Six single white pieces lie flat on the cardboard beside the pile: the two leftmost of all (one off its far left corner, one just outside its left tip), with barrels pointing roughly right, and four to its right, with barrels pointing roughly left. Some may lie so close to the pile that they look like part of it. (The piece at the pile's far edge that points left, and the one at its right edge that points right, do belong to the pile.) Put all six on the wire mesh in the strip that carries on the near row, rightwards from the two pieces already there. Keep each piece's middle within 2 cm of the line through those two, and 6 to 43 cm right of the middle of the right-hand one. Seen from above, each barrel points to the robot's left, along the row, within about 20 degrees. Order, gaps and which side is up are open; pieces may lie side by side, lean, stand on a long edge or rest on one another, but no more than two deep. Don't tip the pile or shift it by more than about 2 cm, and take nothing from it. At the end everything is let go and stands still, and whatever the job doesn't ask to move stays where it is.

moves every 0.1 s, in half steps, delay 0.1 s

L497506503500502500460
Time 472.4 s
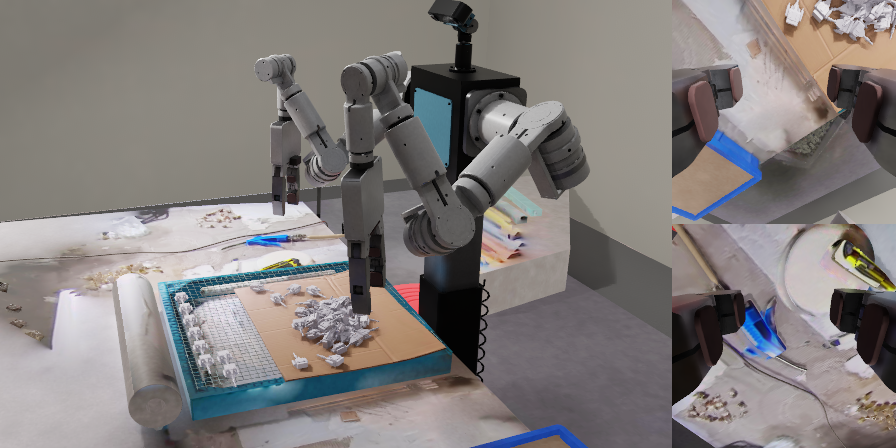C520 R459689817498600499463498407101e494644784 L515665603507600504535494594102e551622587

R499498496 L490514509500504500460
R498498495 L476546521496512499492e510502489
L461576533493518495489e506510496
L452606538488526492500
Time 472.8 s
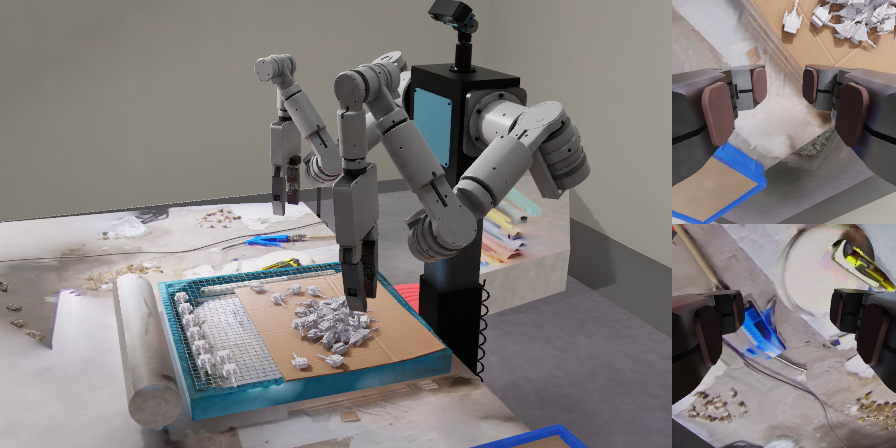C520 R459689817497600499463498407101e494644784 L510672606507600501541496591050e551623587

L445622548489532490500
L448612550491528490500
L457592542493522491500
L474556527498514495500
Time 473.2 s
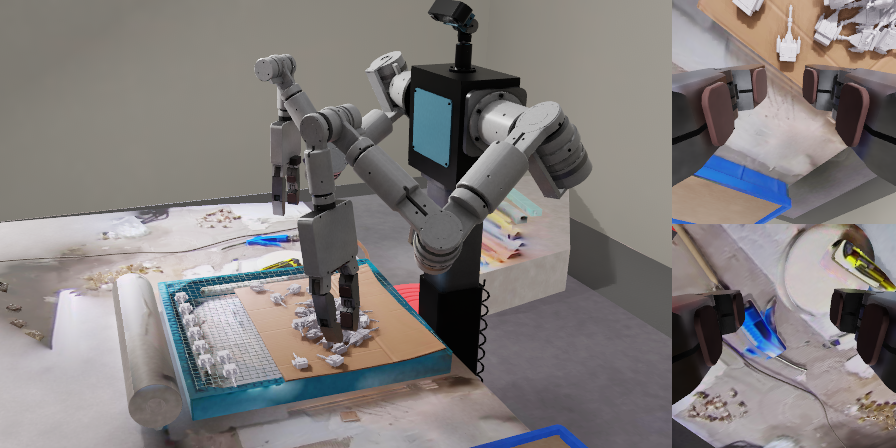C520 R459689817497600499463498407101e494644784 L499695614513599491558500581051e548629594

L488526517501506498500
L497510509
L498502506
L499500504
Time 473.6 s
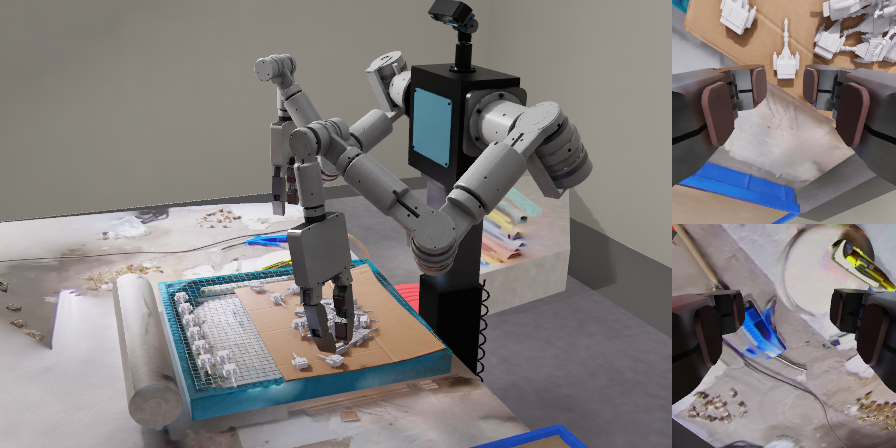C520 R459689817497600499463498407101e494644784 L497700616514598489562499578052e546630597

L498500506
L498500506
L499500504
hold
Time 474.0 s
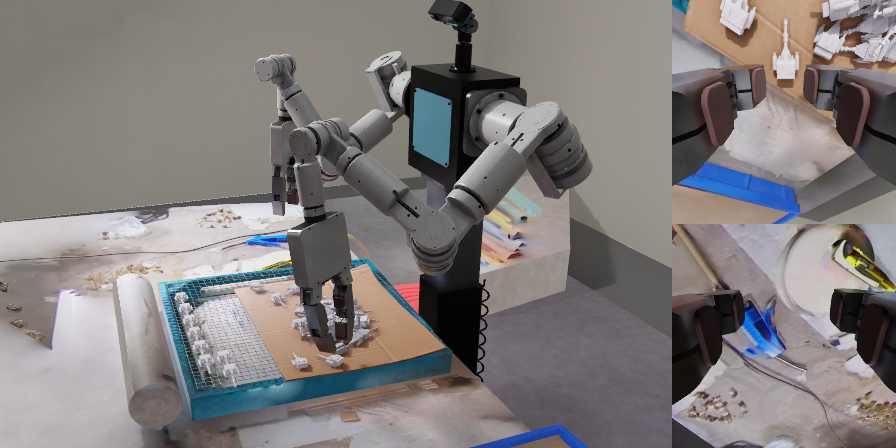C520 R459689817497600499463498407101e494644784 L497700616514598489562499578052e546630597

hold
hold
hold
hold
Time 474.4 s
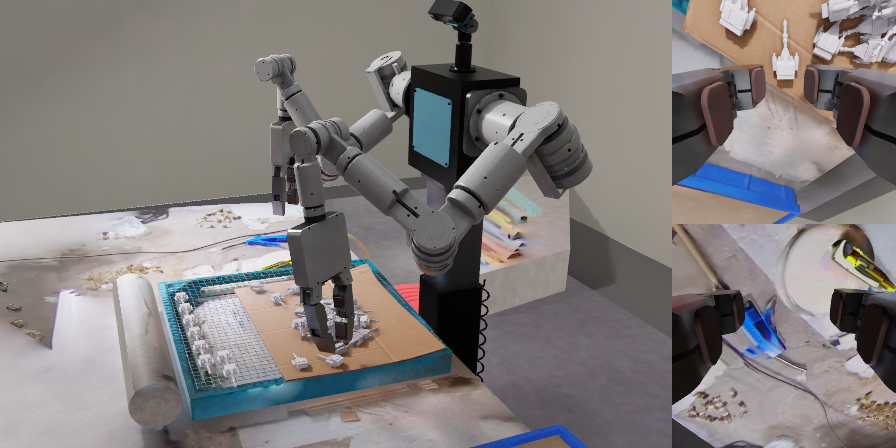C520 R459689817497600499463498407101e494644784 L497700616514598489562499578052e546630597

hold
hold
hold
hold
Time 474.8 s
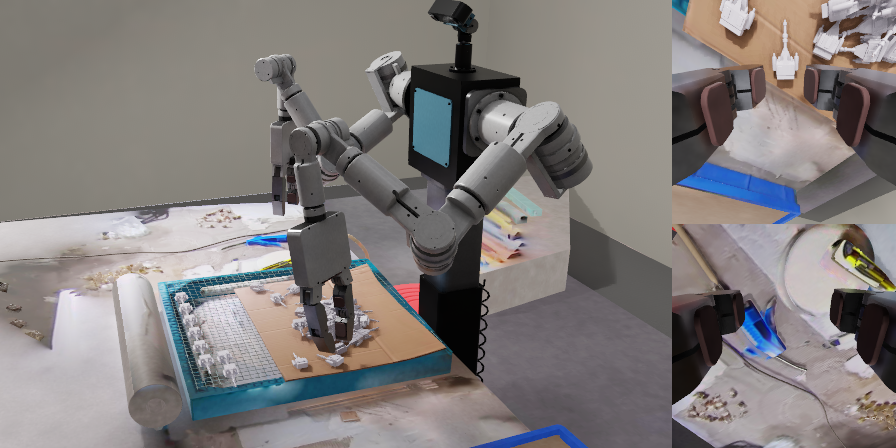C520 R459689817497600499463498407101e494644784 L497700616514598489562499578052e546630597

hold
hold
L500504500
L502508501499498502500
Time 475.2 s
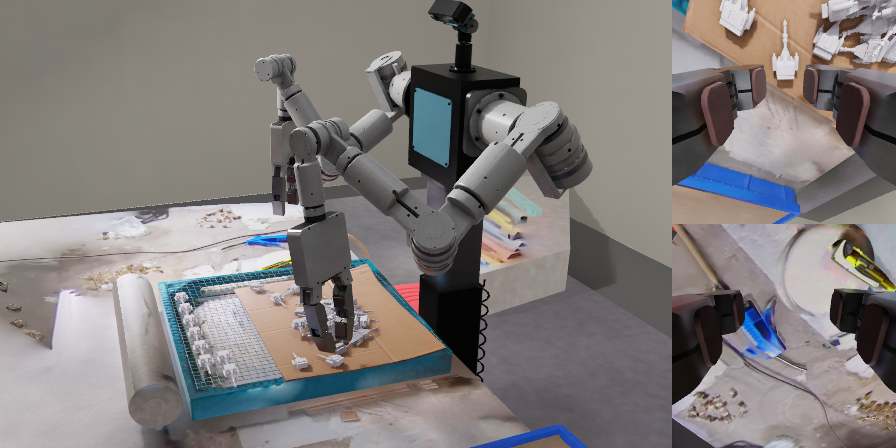C520 R459689817497600499463498407101e494644784 L497700616514598489562499578051e546631597

L504526499
L507542498498496499500
L508546496
L503544499
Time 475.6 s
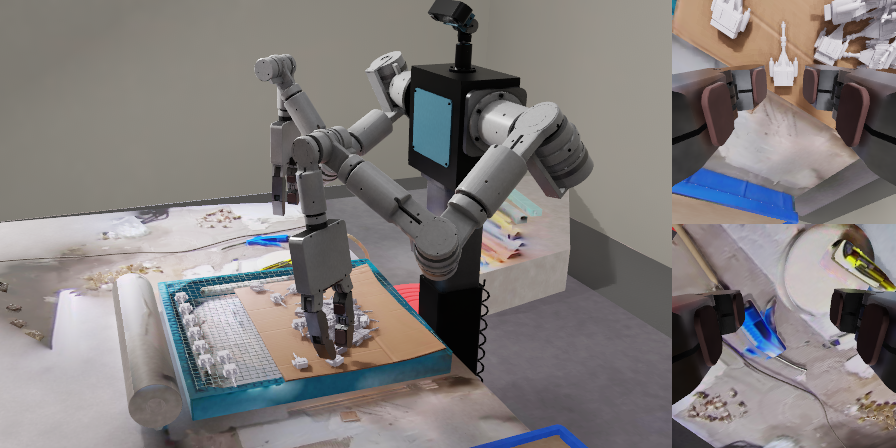C520 R459689817497600499463498407101e494644784 L497707617514598489561500580052e548634597

L503532499
L503516499
L500506500500500500484
L502504501500500500485
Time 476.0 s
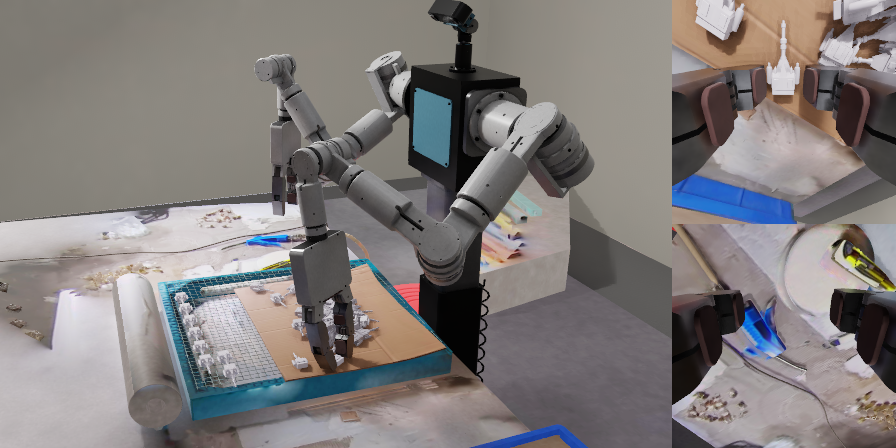C520 R459689817497600499463498407101e494644784 L497712617514598489560500580045e549636597

hold
hold
hold
hold
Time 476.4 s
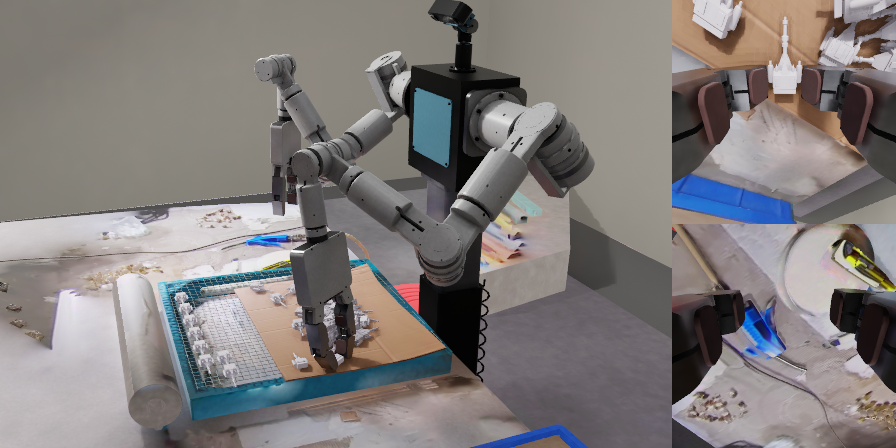C520 R459689817497600499463498407101e494644784 L498712617514598489560500580034e549637597

L500502500500500500506
hold
hold
hold
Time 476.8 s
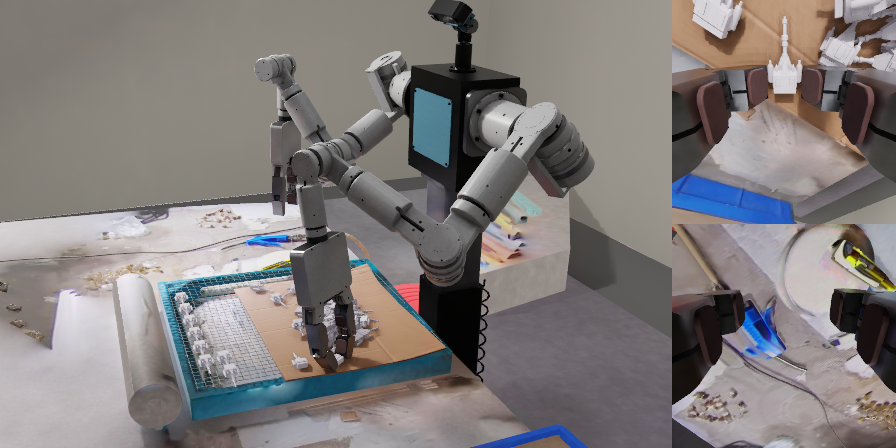C520 R459689817497600499463498407101e494644784 L498712617514598489560500580034e549636597

L501492498
L501486498
L503470497
L505454498
L501464498
L499478497
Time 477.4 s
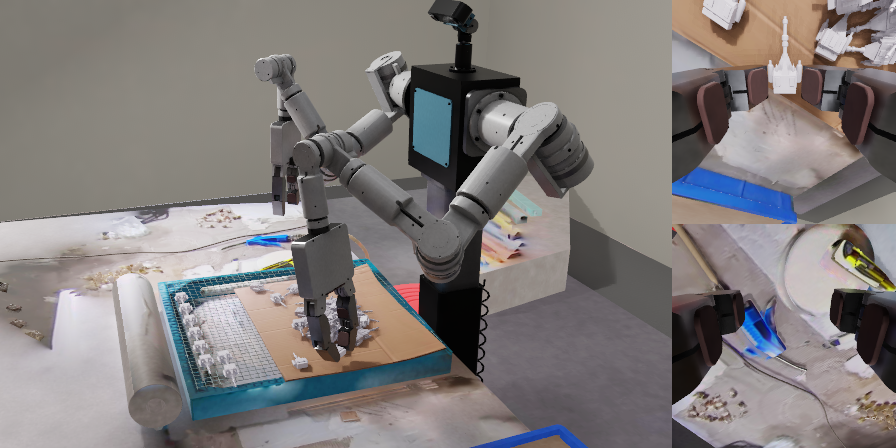C520 R459689817497600499463498407101e494644784 L499706616514598489561500580034e548634596

L501490498
hold
hold
hold
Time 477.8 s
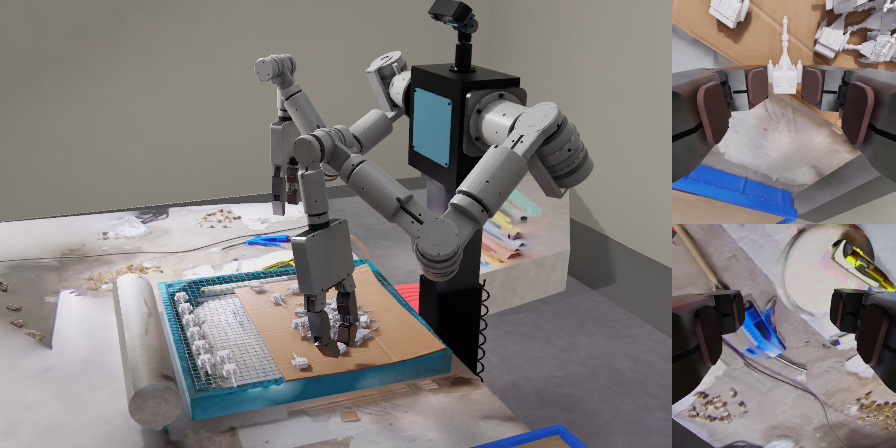C520 R459689817497600499463498407101e494644784 L499704616514598489561500580034e547633597

L495496502499496502500
L490492503499492502500
L471480511500472506500
L453470519500454513500
L432474531500436517500
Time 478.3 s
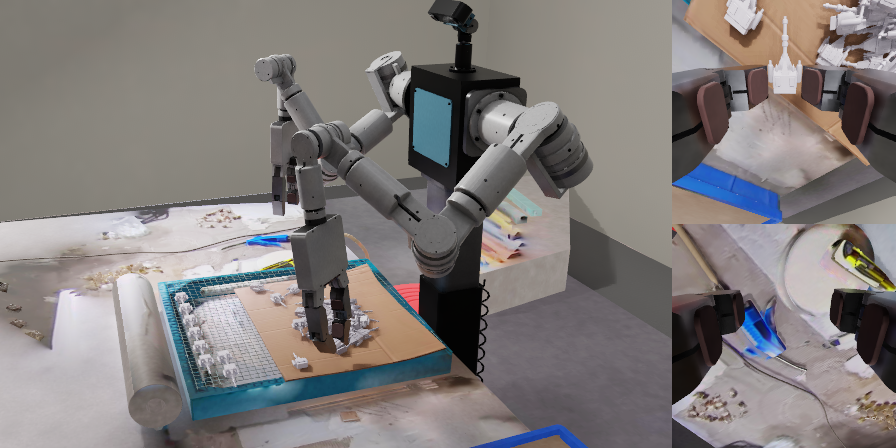C520 R459689817497600499463498407101e494644784 L495701617512599491547503588034e546632598

L420482535500420519500
L414490539502414520500
L414498539504414518500
L414500538509416516500
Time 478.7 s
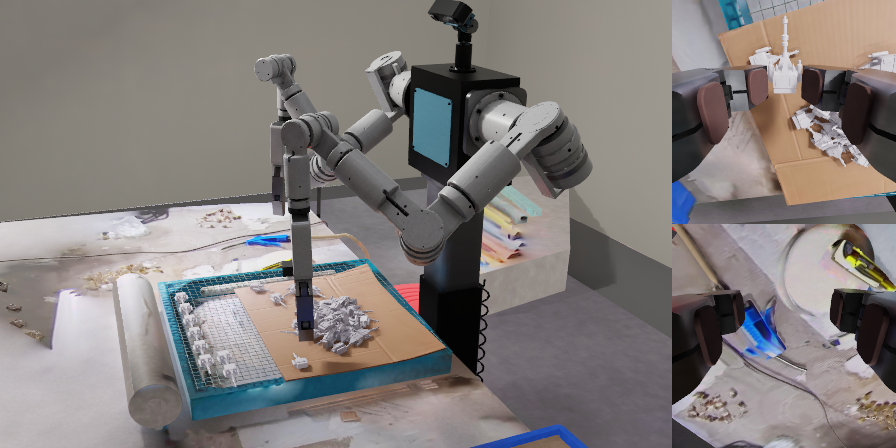C520 R459689817497600499463498407101e494644784 L478698624502600495487506599034e540632607

L416500540511416517500
L413500541512414515500
L415500542514414514500
L416500538517414512500
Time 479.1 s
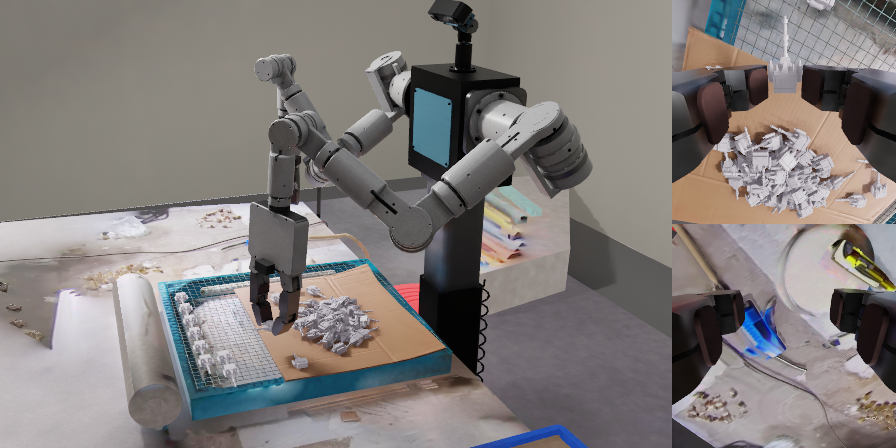C520 R459689817497600499463498407101e494644784 L459698632491600500428493569034e536633618

L416504540519416511500
L416512540522416510500
L418520541523418508500
L433526533521434505500e493494519
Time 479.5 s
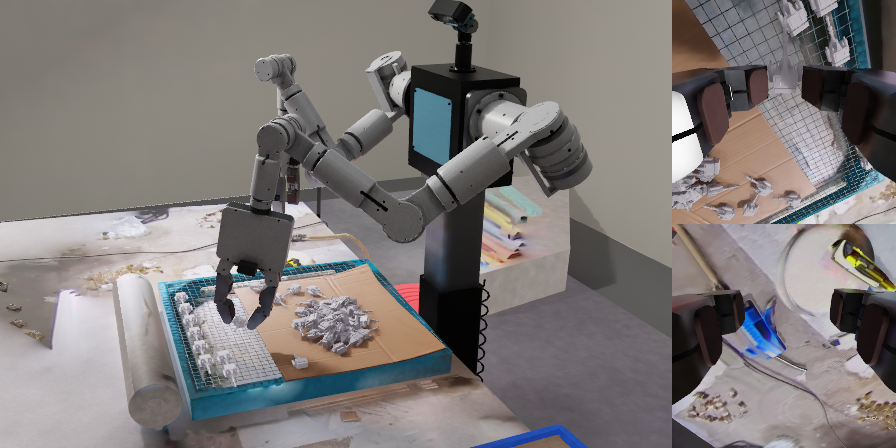C520 R459689817497600499463498407101e494644784 L440699639480598505402479508034e533634628

L448528528518448504500e497498501
L468520512510468501500
L487510506504488499500
L495504502
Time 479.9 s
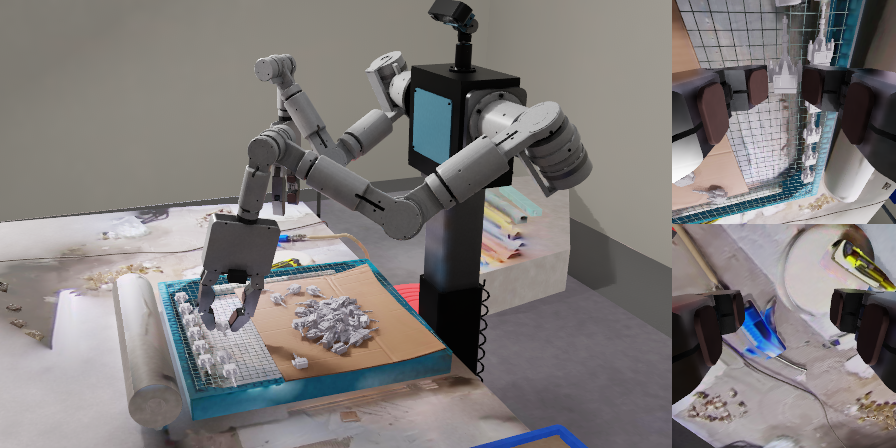C520 R459689817497600499463498407101e494644784 L430704644475596509406478474034e532634631

Le501500490
Le502500488
hold
hold
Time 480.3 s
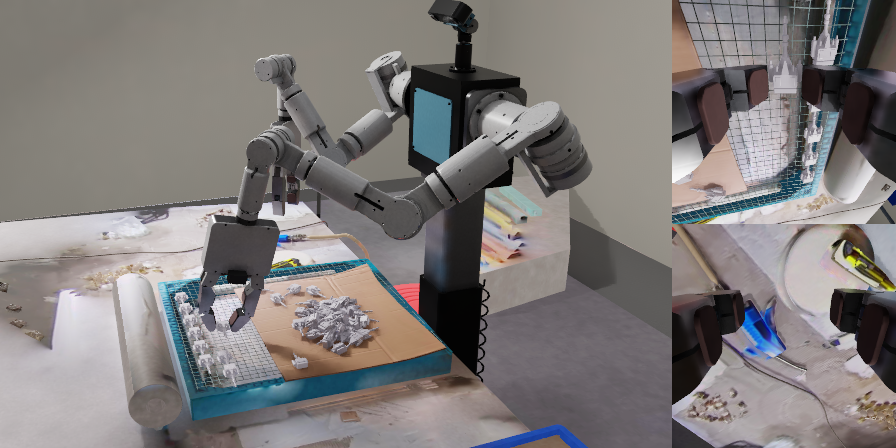C520 R459689817497600499463498407101e494644784 L430705645475597509406479473034e532633630

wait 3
L499502497
L498506495
L497514490502498501500
L498522487e509508474
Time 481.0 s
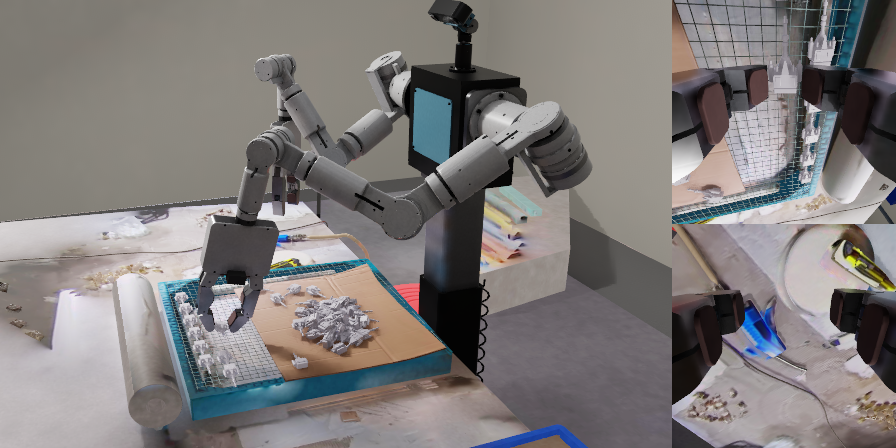C520 R459689817497600499463498407101e494644784 L429705644474596509407478472034e533633629

L500526487e510506472
L503526486
L500516494
L501510498
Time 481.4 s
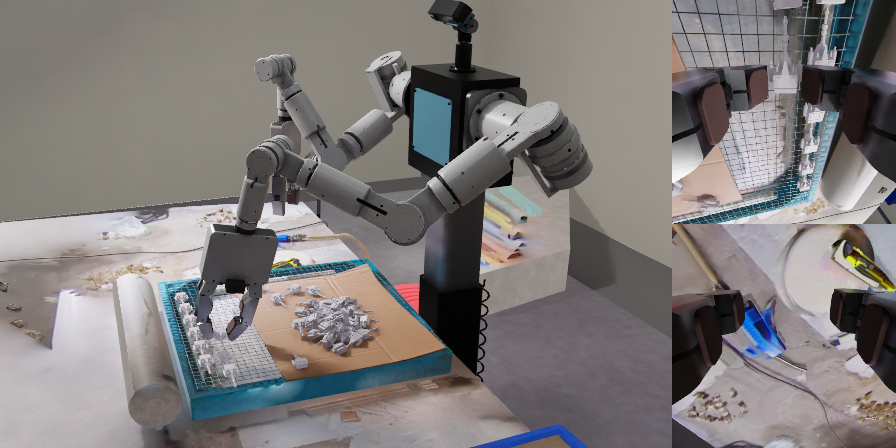C520 R459689817497600499463498407101e494644784 L429710642474596510407478471034e534634626

L501504498500500500517
L500504500500500500517e502496482
Le502496482
L502500494
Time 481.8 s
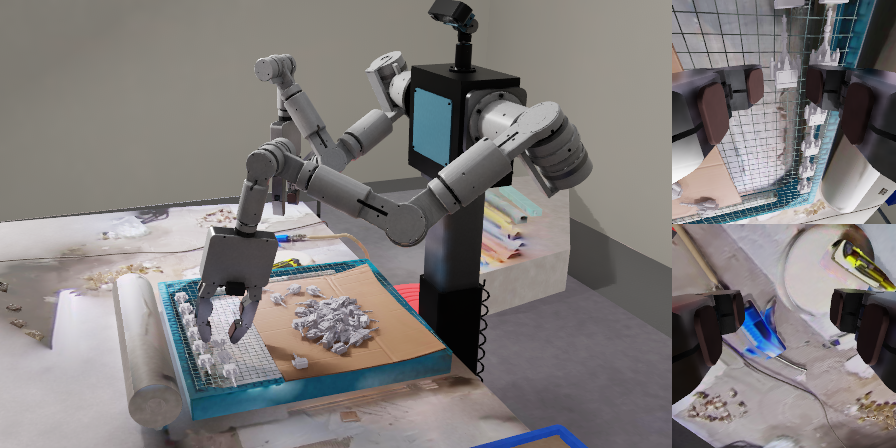C520 R459689817497600499463498407101e494644784 L428710642474596510407478471050e534634624

hold
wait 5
L500496500
L500490500
L500470500
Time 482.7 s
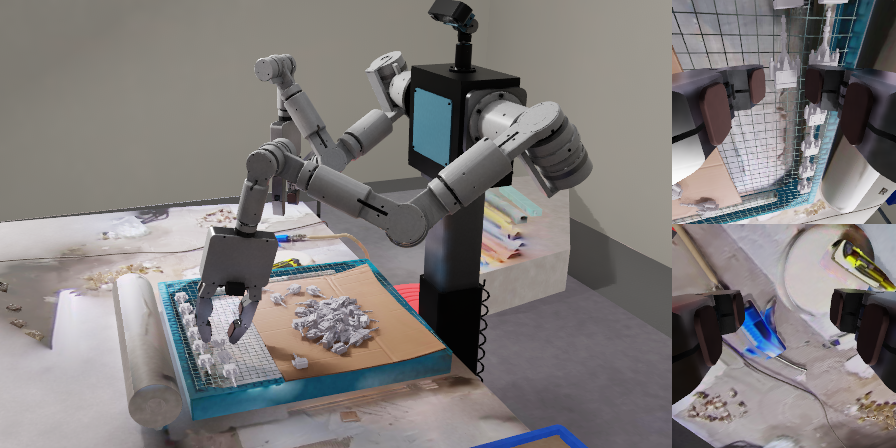C520 R459689817497600499463498407101e494644784 L429710642474596510407478472049e534633624

L500452500
L504446495498500499500
L509442493
L535460480494498494500e498478480
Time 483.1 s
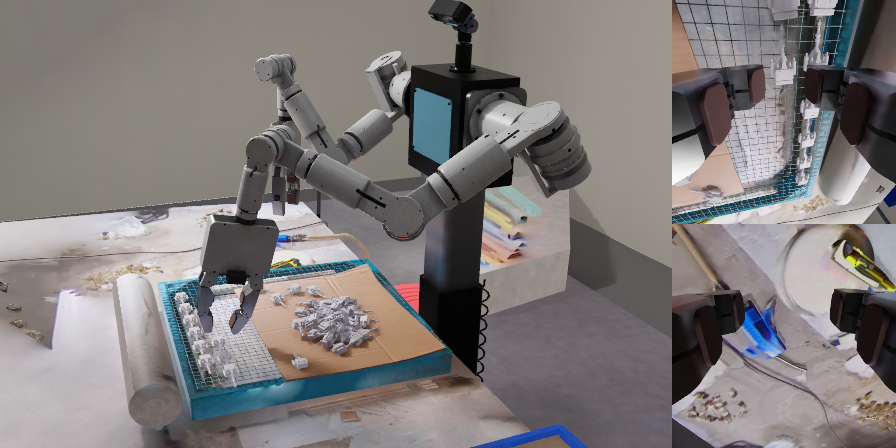C520 R459689817497600499463498407101e494644784 L430702641475597509407479471049e533630623

L557478465491496488500e502486475
L576490448488496487500
L593496442485496482500
L602502441486496480500
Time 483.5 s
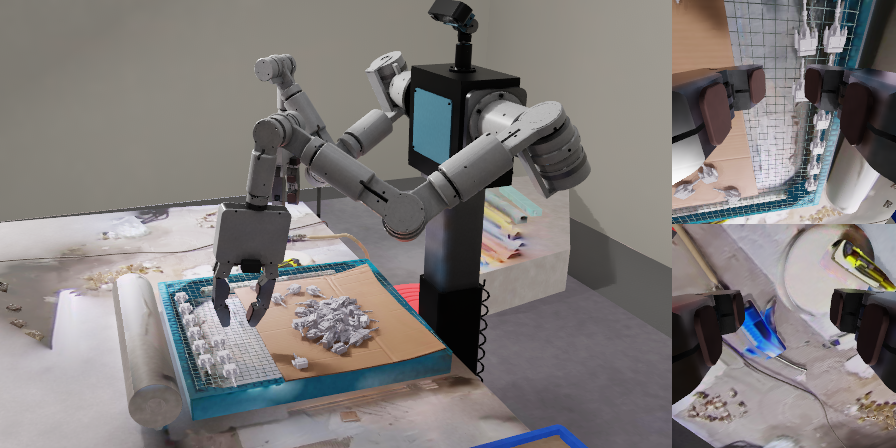C520 R459689817497600499463498407101e494644784 L447696631486599500406486470049e533628618

L600502440485496482500
L601512438485496482500
L597518441485496482500
L581522452488496485500
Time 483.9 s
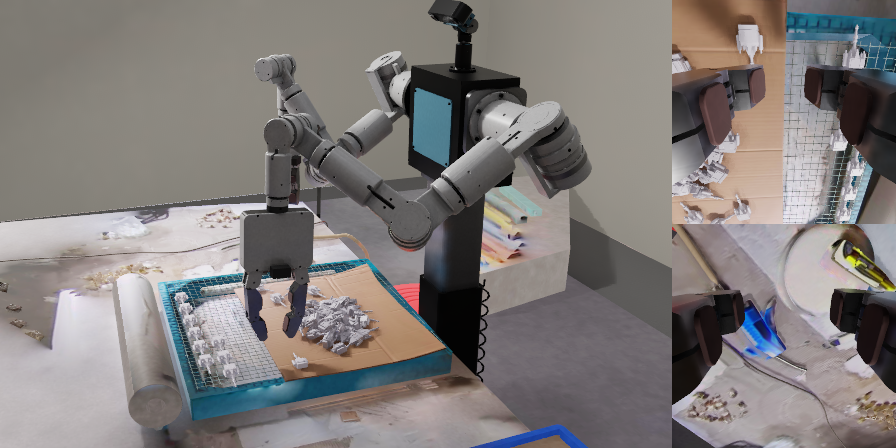C520 R459689817497600499463498407101e494644784 L466698620498599490405495468049e536631615

L565524461489498490500
L538516477494500494500
L519510490
L508504496
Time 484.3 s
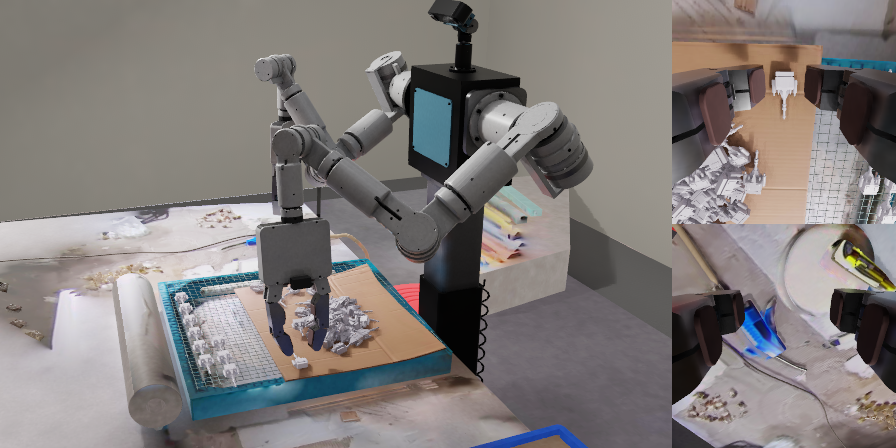C520 R459689817497600499463498407101e494644784 L478702613506598484406500467049e539636612

hold
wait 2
L498504499
L500508500
L501522498
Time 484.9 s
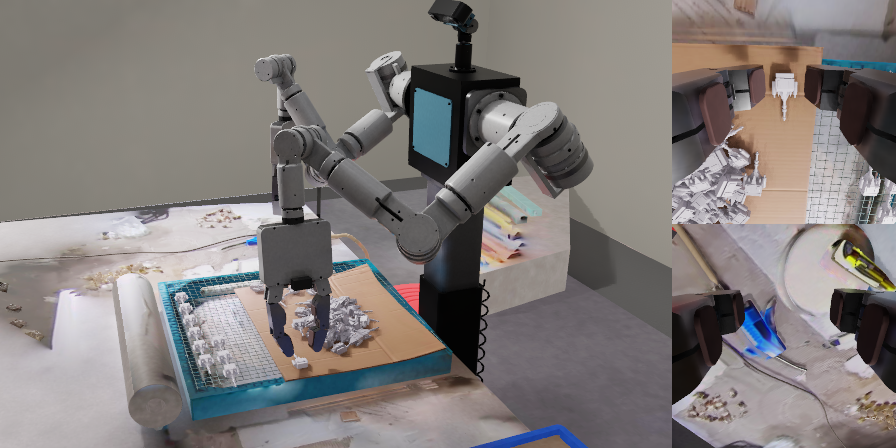C520 R459689817497600499463498407101e494644784 L478703613506598484406500467049e540636612

L501534498499500497500
L503538499
L502536501
L502526501
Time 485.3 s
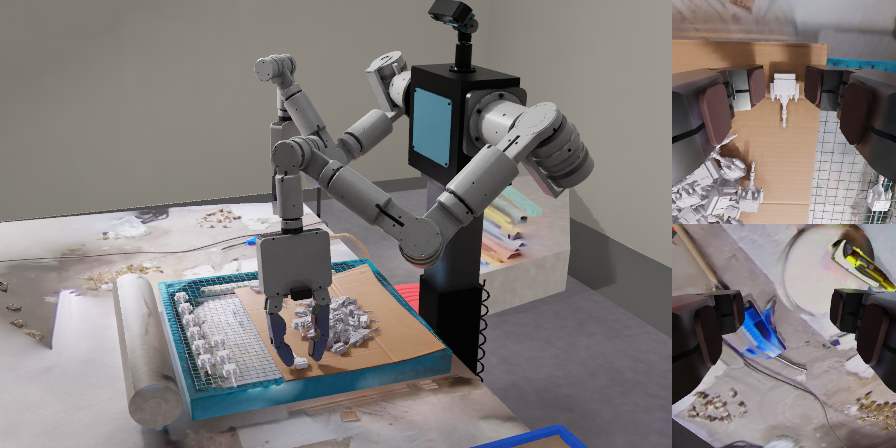C520 R459689817497600499463498407101e494644784 L478709613506598483406500467049e541639612

L502514501
L500506500500500500486
L501504498500500500486
L501502498500500500506
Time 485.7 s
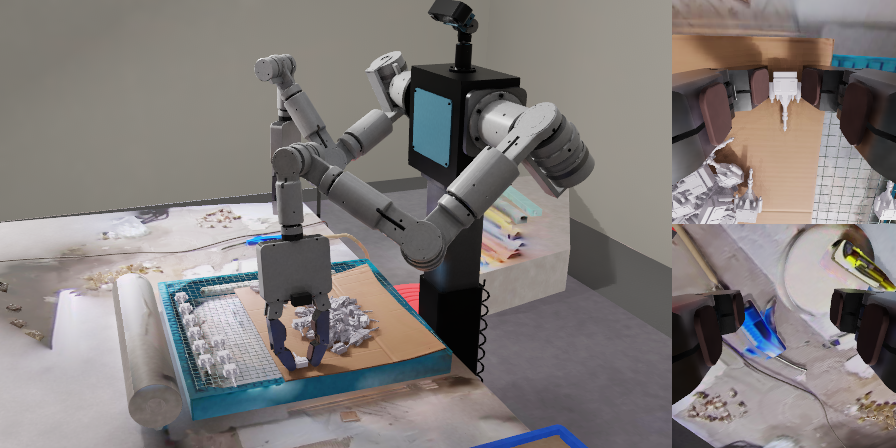C520 R459689817497600499463498407101e494644784 L478712613506598483406501467036e542640612

hold
L500500500500502500505
hold
hold
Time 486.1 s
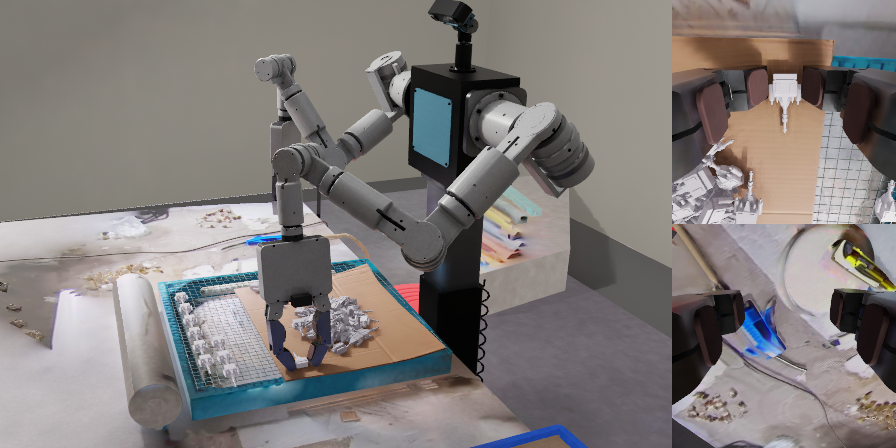C520 R459689817497600499463498407101e494644784 L478712612507598483406501467034e542640612

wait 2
L500494500
L501488498
L501470496
L502454494
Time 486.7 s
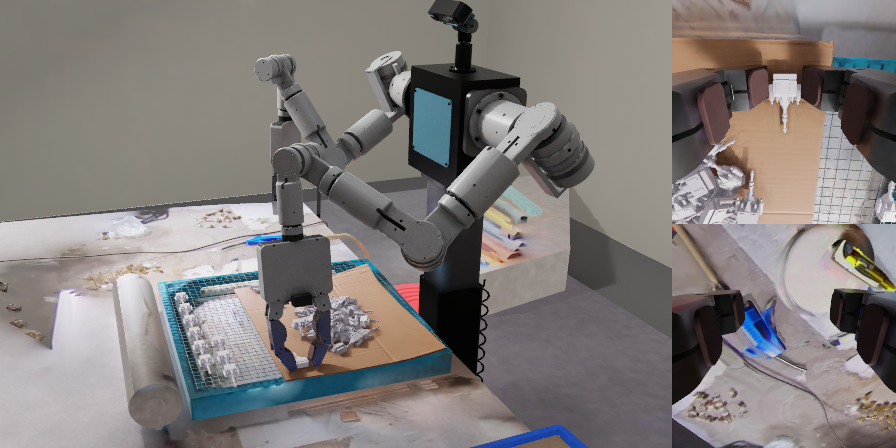C520 R459689817497600499463498407101e494644784 L479711612507598483406501467035e542640612

L499462496
L497476497
L498490499
hold
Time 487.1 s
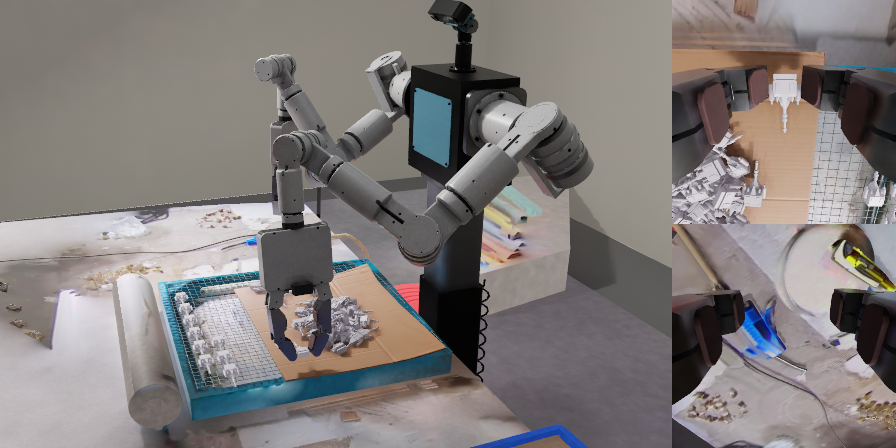C520 R459689817497600499463498407101e494644784 L479704611507598483406501467035e540637611

hold
hold
L497496503502504501500
L494490506503510499500
L479478518505534498500
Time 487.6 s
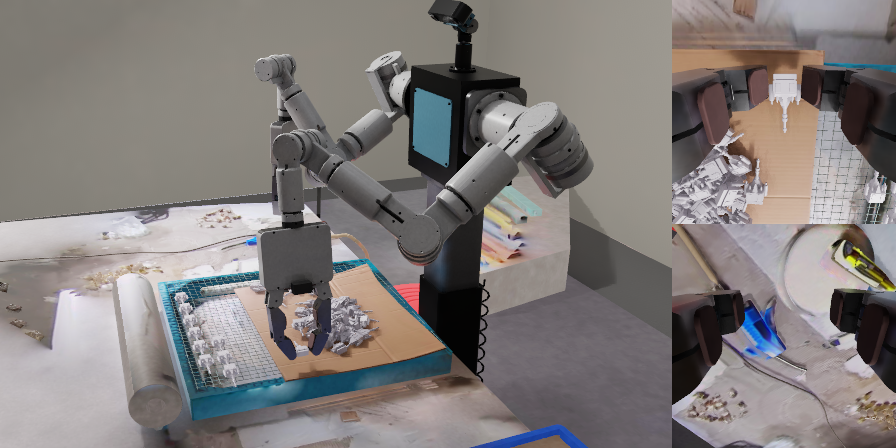C520 R459689817497600499463498407101e494644784 L478704612506598483405501470035e540636611

L465468532507558498500
L454474541507576498500
L445486546510588497500
L442492549507594498500
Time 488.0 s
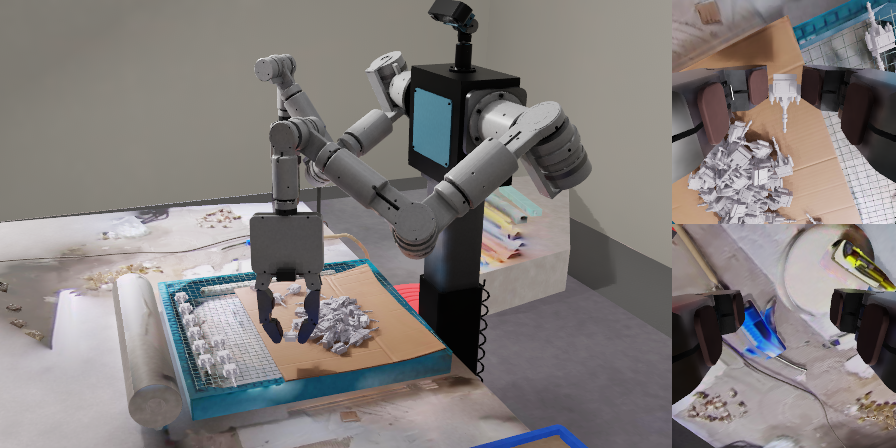C520 R459689817497600499463498407101e494644784 L470699620501599488402504519035e537629610

L440494549506594500500
L441498551504594501500
L442498549501594503500e485482518
L443498552501596504500e486486522
